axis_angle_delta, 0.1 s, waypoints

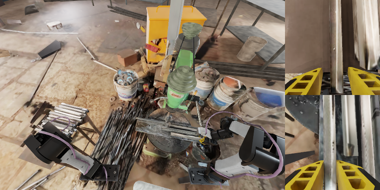R 206 -323 74, 7 50 -86, 99 -14 0, 18. L 150 614 20, 10 48 -87, 98 -22 0, 40. Camera -67 71 870, 62 1 -78, 3 -100 1

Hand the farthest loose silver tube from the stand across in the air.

right position: 0.0 0.0 0.0; rotation: -0.40 0.91 -0.11 0.8; gripper: 3.1
left position: 0.0 -0.3 -0.1; rotation: -0.55 -0.02 -0.83 0.9; gripper: 0.0
